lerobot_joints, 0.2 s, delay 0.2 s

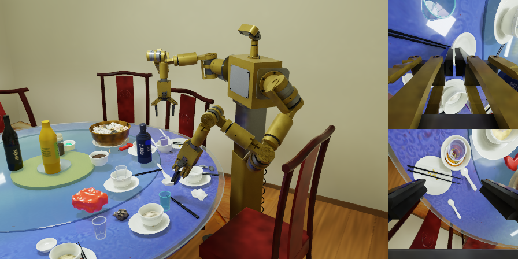R joints -7 62 33 -82 78 119 -11, 407 -256 211, 0 0 -100, 97 -25 0, 89. L joints 41 52 -63 -92 -60 93 -79, 534 376 108, 28 -39 -88, 52 -71 48, 3. Camera 931 1744 877, -32 -88 -34, -94 34 0
{"right_j1.pos": -7.2, "right_j2.pos": 62.3, "right_j3.pos": 33.1, "right_j4.pos": -82.3, "right_j5.pos": 78.0, "right_j6.pos": 119.4, "right_j7.pos": -10.6, "right_grip.pos": 98, "left_j1.pos": 41.1, "left_j2.pos": 51.8, "left_j3.pos": -62.9, "left_j4.pos": -92.0, "left_j5.pos": -59.9, "left_j6.pos": 93.1, "left_j7.pos": -78.7, "left_grip.pos": 3}

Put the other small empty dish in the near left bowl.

{"right_j1.pos": -7.2, "right_j2.pos": 62.3, "right_j3.pos": 33.1, "right_j4.pos": -82.3, "right_j5.pos": 78.0, "right_j6.pos": 119.4, "right_j7.pos": -10.6, "right_grip.pos": 100, "left_j1.pos": 43.3, "left_j2.pos": 54.6, "left_j3.pos": -60.4, "left_j4.pos": -102.6, "left_j5.pos": -59.8, "left_j6.pos": 96.3, "left_j7.pos": -84.6, "left_grip.pos": 1}
